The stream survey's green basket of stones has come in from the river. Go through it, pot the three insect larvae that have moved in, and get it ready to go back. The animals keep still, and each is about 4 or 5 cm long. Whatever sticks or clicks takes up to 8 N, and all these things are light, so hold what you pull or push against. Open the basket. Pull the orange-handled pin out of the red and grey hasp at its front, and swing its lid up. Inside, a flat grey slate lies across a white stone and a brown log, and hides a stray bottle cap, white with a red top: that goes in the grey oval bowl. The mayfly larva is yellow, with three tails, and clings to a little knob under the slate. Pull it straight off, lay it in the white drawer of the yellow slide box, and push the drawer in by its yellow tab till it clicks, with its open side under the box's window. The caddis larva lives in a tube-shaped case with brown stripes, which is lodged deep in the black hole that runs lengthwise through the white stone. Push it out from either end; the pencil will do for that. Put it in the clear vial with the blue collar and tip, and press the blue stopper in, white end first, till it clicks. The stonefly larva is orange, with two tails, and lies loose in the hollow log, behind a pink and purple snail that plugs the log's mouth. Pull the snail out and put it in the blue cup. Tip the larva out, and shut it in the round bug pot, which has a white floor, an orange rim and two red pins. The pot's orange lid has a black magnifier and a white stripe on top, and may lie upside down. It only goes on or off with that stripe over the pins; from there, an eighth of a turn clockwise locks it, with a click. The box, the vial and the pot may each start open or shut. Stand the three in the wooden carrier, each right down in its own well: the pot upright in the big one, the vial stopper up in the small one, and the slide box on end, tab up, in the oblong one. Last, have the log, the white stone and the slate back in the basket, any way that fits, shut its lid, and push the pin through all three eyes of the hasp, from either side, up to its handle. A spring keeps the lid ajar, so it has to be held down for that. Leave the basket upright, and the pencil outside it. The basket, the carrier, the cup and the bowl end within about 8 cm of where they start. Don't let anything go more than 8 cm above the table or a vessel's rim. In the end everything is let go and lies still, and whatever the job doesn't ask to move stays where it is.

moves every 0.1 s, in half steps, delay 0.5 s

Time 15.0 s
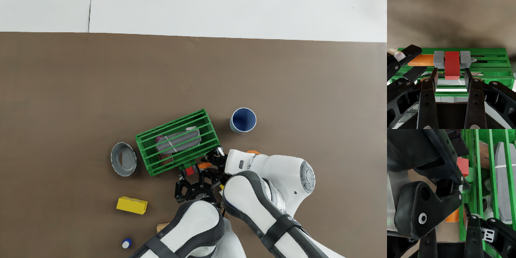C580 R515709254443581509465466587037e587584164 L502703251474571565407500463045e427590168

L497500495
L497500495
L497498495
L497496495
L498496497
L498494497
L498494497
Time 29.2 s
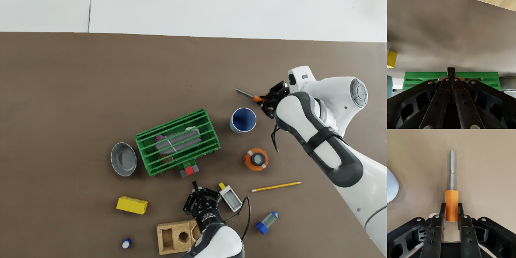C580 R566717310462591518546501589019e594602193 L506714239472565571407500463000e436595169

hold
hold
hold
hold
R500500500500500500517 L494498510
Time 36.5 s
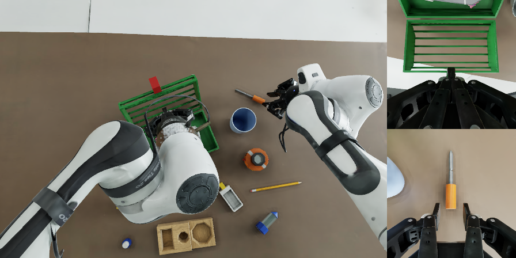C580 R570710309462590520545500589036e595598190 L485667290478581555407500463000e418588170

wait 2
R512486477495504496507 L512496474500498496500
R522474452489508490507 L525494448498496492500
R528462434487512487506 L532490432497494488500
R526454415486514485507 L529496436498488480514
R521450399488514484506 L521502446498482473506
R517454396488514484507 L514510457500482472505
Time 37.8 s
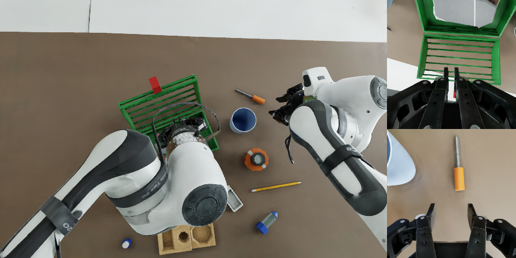C580 R575704300472595514552503586050e595593182 L495668282486585551409509460009e418587169

R480476405492512486507 L507518468494480471505
R468480407492512486500 L508520467493478469500
R457484409492512486500 L510522466490478468500
R455488417493512488500 L508518467491480470500
R442494423496510489500 L508520467490480471505
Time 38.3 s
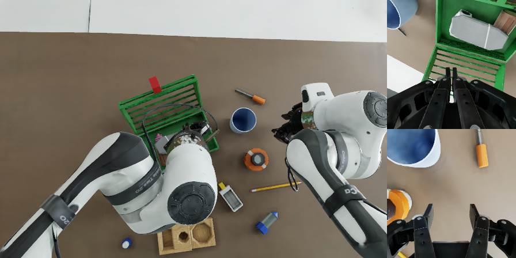C580 R574697284484598508560503580059e595585169 L501672279499589546417525450007e417587169

R434498425497508490500 L510520466488478472505
R434500428497506490500 L511520463488478472505
R446526441497504495500 L519526461484476470500
R463548457 L525530460481474465500
R481546472 L529536459476472463500
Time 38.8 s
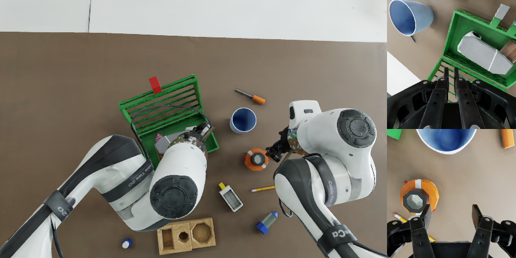C580 R568694269495600502567502574063e595582159 L506676276513591540429537440010e417587169

R492534486 L533540462475472462500
R493520497 L535544465473474463508
R492512502 L538546466471476464508
R490508503 L539548468471476466508
R490508503 L539546468469476467500
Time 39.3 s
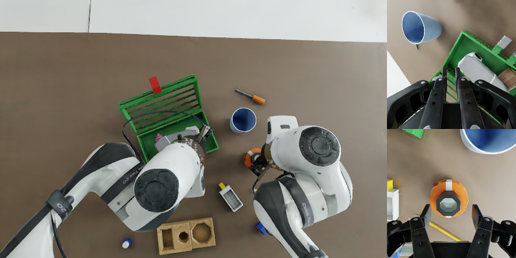C580 R558696259500600499570501571063e594581156 L512680272527590533447543427015e416587170

R490508503 L540544469467478468500
R490508503 L542544468465480469500
R490508503 L538542470466482471500
R491510501 L540538474467482473500
R495508499 L541534478470484476500
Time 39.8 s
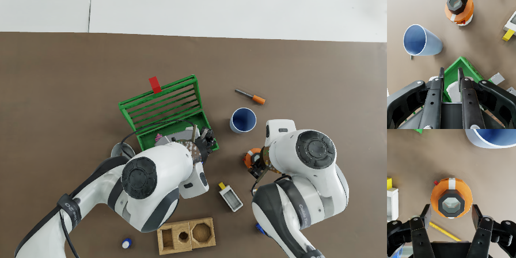C580 R558699258500600498570501571063e594581156 L519686267545586522471538412023e417588173

R497506499 L542530480471486478500
L544530481471488478500
L543532479471488478500
L534526482479494485500
L531526486488498491500
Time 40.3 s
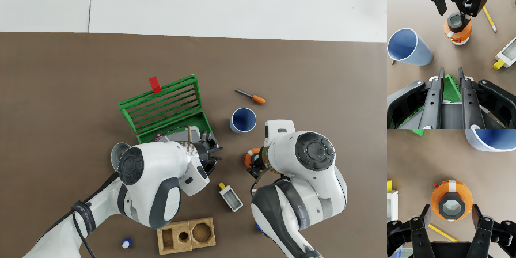C580 R558699258500600500570500572063e593581156 L526693262560580511490521403023e417591179

L532524490492500495500
L532522490495500496500
L531520489
L529522490496500498500
L528522488
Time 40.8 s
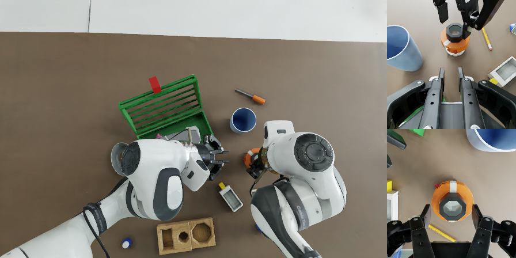C580 R557699258500600500570500572063e593581156 L532697259569573504501504400023e416595185

L528522488
L528522488499500498500
L525518487
L521514488
L518510487
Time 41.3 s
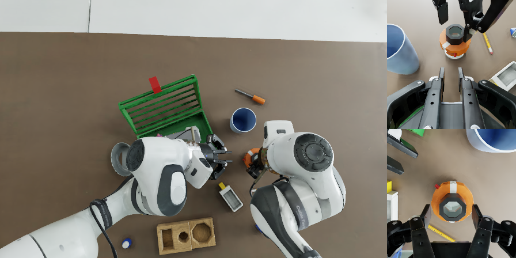C580 R557700258500600500570500572063e593581156 L535700259570571502501501400023e417598189

L516508488
L513506490
L509506492
L508506493
L508506493
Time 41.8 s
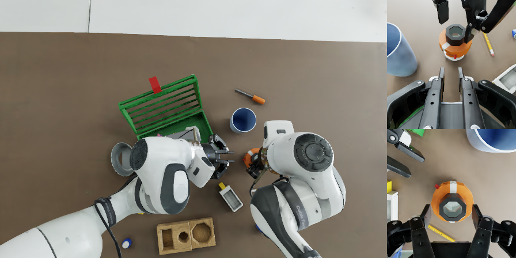C580 R557700258500600500570500572063e593581156 L537702259571570501502500400023e418600191

L508508493
L506506494
L504506495
L502504499
hold
hold
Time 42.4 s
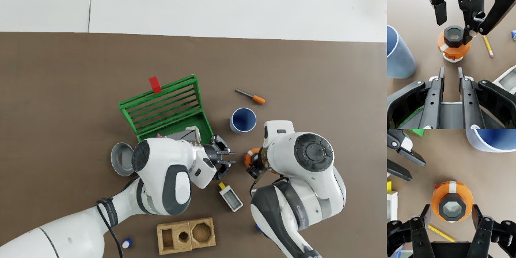C580 R557700258500600500570500572063e593581156 L538702258571570501501500400023e418600191

L510512501
L520522502500504500500
R500508500 L527528502
R500514500499502498500 L528530504
R500518500 L525528506
R500518500 L517520506
R501518502 L515516505
R501516502 L512514504
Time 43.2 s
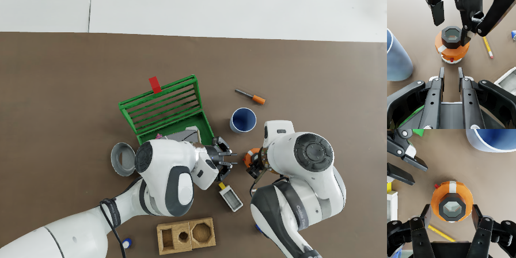C580 R557700258500600500570500572063e593581156 L540704257571570501501500400023e419601192

R503516501 L511514503
R503516501502502499500 L511516503
R503516501 L511516503
R503512501 L509512504
R503508501 L505508504
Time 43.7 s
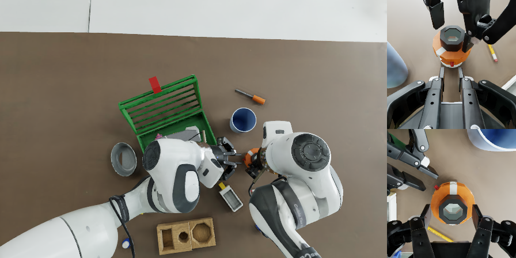C580 R557702258500600500570500571063e593581158 L544708258572569500501499400023e422605195

R501504502 L502506503503502505500
L499504503503502505500
L498502504503502505500
L498502501
hold
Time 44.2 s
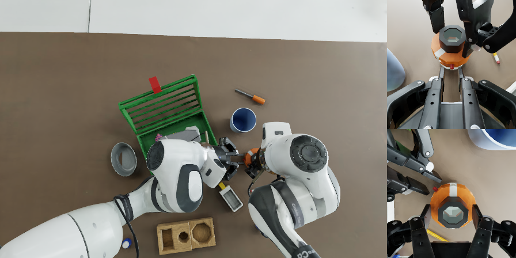C580 R557704258500600500571500571063e593582158 L546710258572569500501499400023e424607196

hold
L497502502
L497502502
hold
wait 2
R501500502500500500460 L500500500499500503476
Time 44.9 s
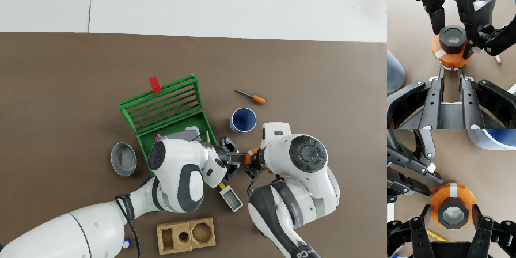C580 R557705258500600500571500570063e593582159 L546710258572569500500500400023e424607196

R501500502500500500460 L500500500498500501476
R501500502500500500460 L500500500500500500476
R501500502500500500460 L499500498500500500491
R500500500498500501460
R500500500498500501460
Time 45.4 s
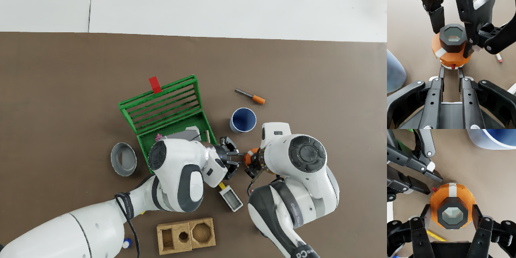C580 R557705258500600500571500571062e592582159 L546710258571570500500500400023e424607196

R500500500498486501460
R500500500498470501490
R500500500498454501490
R500500500498446501490
R500500500498444501490
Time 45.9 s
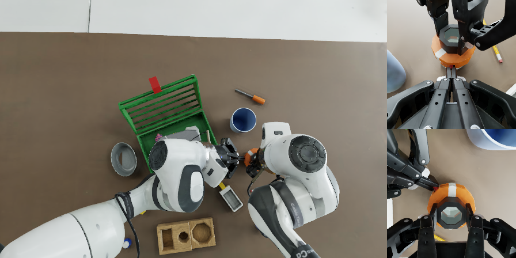C580 R557705258500600501571499571043e592582159 L546710258571571500500500400004e424607196

R500500500498442501490
R500500500498442501490
R500500500498442501490
R500500500498442501490
R499500498498442501490
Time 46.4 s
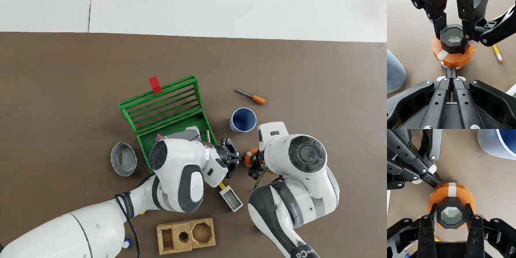C580 R557705258500600501557499582043e592582159 L546710258571571500500500400004e424607196

R499500498498442501490
R499500498498442501490
R502500499498458501490
R502500499498474501490
R502500499498486501490
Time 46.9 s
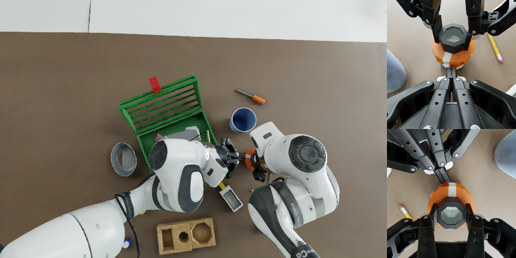C580 R557705258500600501526499597043e592582159 L546710258571571500500500400004e424607196

R502500499498490501490
R502500499498492501490
R502500499498492501490
R502488499498492501490
R502476499498492501490
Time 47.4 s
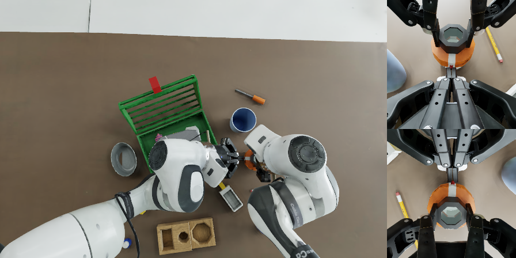C580 R557705258501600501502499600043e592582159 L546710258571571500500500400004e424607196

R502464499498492501490
R502450499498492501490
R502452499498492501490
R502458499499494503490
R502466496499494503490
R502474496499494503490
R502476496499494503490
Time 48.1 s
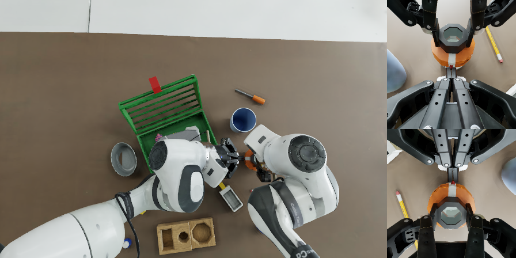C580 R557704259501600500501500600043e593582159 L546710258571571500500501400004e424607196

R502478496498494501490
R502478496498494501490
R502480496498494501490
R502480496498494501490
R502480496498494501490
